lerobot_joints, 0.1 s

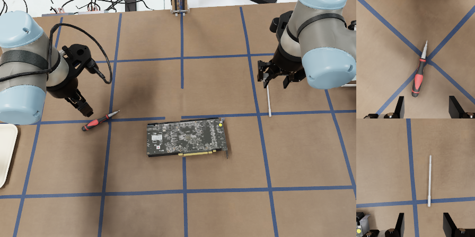R joints 87 -74 101 -118 -89 1, 579 -269 147, 2 1 -100, -6 -100 -1, 51. L joints -85 -101 -109 -60 89 52, 537 277 141, 2 -2 -100, -73 -68 0, 57. Camera 180 -19 810, 42 3 -91, -2 -100 -5
{"right_j1.pos": 87.0, "right_j2.pos": -74.0, "right_j3.pos": 100.7, "right_j4.pos": -117.6, "right_j5.pos": -89.4, "right_j6.pos": 0.6, "right_grip.pos": 58, "left_j1.pos": -85.3, "left_j2.pos": -101.1, "left_j3.pos": -108.7, "left_j4.pos": -59.5, "left_j5.pos": 89.4, "left_j6.pos": 51.9, "left_grip.pos": 65}

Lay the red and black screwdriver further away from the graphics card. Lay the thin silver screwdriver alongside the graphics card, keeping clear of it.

{"right_j1.pos": 85.3, "right_j2.pos": -67.4, "right_j3.pos": 102.7, "right_j4.pos": -125.6, "right_j5.pos": -90.3, "right_j6.pos": -0.4, "right_grip.pos": 57, "left_j1.pos": -85.4, "left_j2.pos": -107.2, "left_j3.pos": -111.3, "left_j4.pos": -51.6, "left_j5.pos": 90.9, "left_j6.pos": 64.6, "left_grip.pos": 63}
